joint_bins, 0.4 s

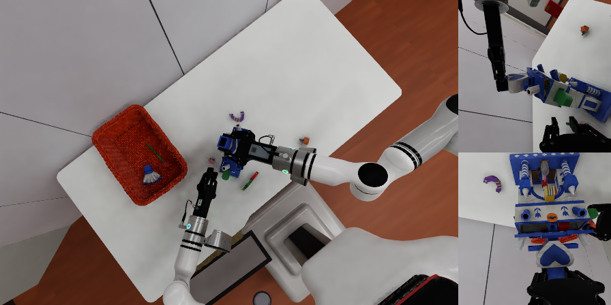R joints 51 96 35 111 -4 -56 77, 449 39 244, 75 50 -43, -55 83 0, 30. L joints -2 -112 -98 -73 -95 61 -25, 414 122 124, 58 -75 -33, -51 -1 -86, 26. Camera 381 80 825, 8 -6 -100, -61 -79 0

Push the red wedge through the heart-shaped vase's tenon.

97 138 118 127 74 142 138 0 128 128 128 128 128 128 128 114
